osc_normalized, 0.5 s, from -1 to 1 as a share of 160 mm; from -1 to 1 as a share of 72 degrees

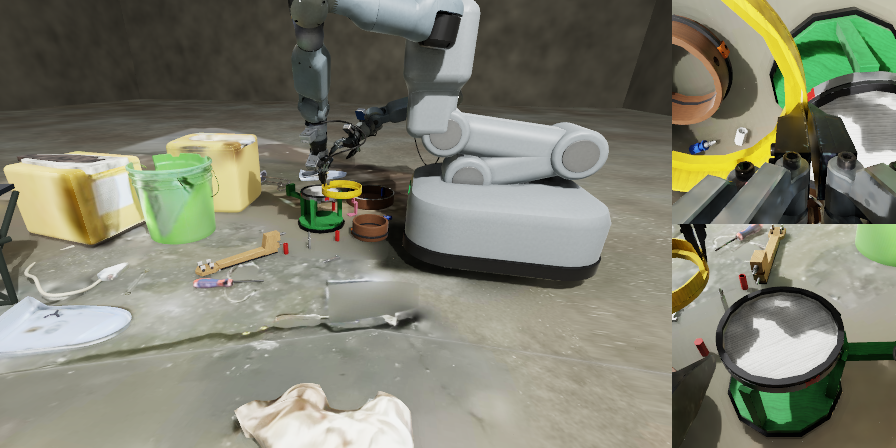R 358 -180 272, 44 75 -50, 86 -51 0, 101. L 359 56 219, -4 -26 -97, 98 -18 0, 3. Camera 43 1275 603, 20 -89 -40, -98 -22 0

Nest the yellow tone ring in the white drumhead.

[0.000, 0.000, 0.000, 0.000, 0.000, 0.000, -1.00, 0.229, -0.260, -0.007, -0.003, -0.002, -0.002, 1.00]
